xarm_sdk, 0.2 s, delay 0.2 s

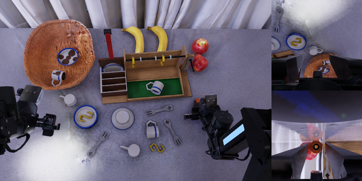R 422 -286 13, 87 1 -50, -1 100 1, 34. L 341 289 200, 35 -2 -94, 22 97 7, 62. Camera 156 18 804, 40 -5 -92, -9 -100 1
right.set_servo_cartesian([421.8, -285.5, 12.5, 179.0, 60.1, 179.5])
right.set_gripper_position(348)
left.set_servo_cartesian([341.2, 289.0, 200.4, 175.9, 20.2, 165.6])
left.set_gripper_position(628)

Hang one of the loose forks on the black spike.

right.set_servo_cartesian([384.1, -282.3, 33.7, 178.8, 58.0, 179.7])
right.set_gripper_position(352)
left.set_servo_cartesian([341.1, 288.9, 200.4, 175.9, 20.2, 165.7])
left.set_gripper_position(634)
